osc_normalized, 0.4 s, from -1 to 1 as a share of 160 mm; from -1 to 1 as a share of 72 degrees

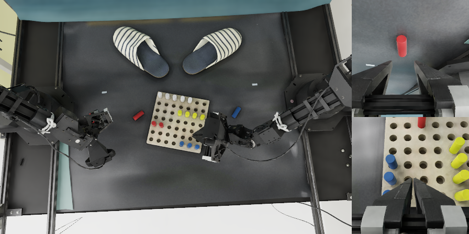R -101 -45 46, 18 73 -66, 97 -24 -1, 0. L -24 308 46, 47 21 -86, -38 93 2, 30. Camera -219 23 875, 22 -1 -98, -5 -100 0

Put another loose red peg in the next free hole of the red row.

[0.001, 0.001, 0.002, 0.000, 0.000, 0.000, 1.00, -0.001, -0.003, 0.000, 0.000, 0.000, 0.000, 0.07]
